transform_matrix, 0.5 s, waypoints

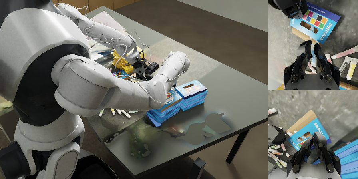R 565 -64 28, 18 34 -92, 45 -86 -23, 0. L 519 26 40, 26 -49 -83, -96 -1 -29, 6. Camera -187 -634 844, 50 55 -67, 74 -67 0
right matrix: 0.871 0.455 0.184 0.565 0.378 -0.861 0.340 -0.064 0.313 -0.227 -0.922 0.028; gripper: 0.000
left matrix: -0.137 -0.955 0.262 0.519 -0.872 -0.009 -0.489 0.026 0.469 -0.295 -0.832 0.040; gripper: 0.006

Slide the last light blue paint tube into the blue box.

right matrix: 0.868 0.457 0.193 0.565 0.379 -0.862 0.337 -0.064 0.320 -0.219 -0.922 0.028
left matrix: -0.175 -0.952 0.250 0.543 -0.870 0.030 -0.492 0.024 0.461 -0.303 -0.834 0.036; gripper: 0.004
